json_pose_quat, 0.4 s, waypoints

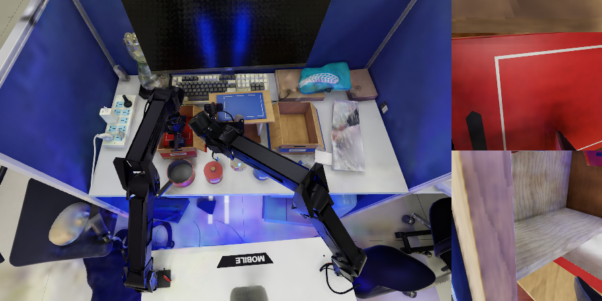R 499 68 142, 80 -1 -60, -60 1 -80, 88. L 484 206 57, 3 0 -100, 100 -1 3, 62. Camera 36 48 833, 44 -2 -90, -7 -100 -2
{"right": {"position": [0.499, 0.068, 0.142], "rotation": [0.314, -0.628, 0.636, -0.320], "gripper": 0.088}, "left": {"position": [0.484, 0.206, 0.057], "rotation": [0.008, 0.712, 0.703, 0.010], "gripper": 0.062}}

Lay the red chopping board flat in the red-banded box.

{"right": {"position": [0.497, 0.051, 0.139], "rotation": [0.315, -0.629, 0.636, -0.316], "gripper": 0.089}, "left": {"position": [0.461, 0.207, 0.132], "rotation": [0.050, 0.764, 0.639, 0.072]}}
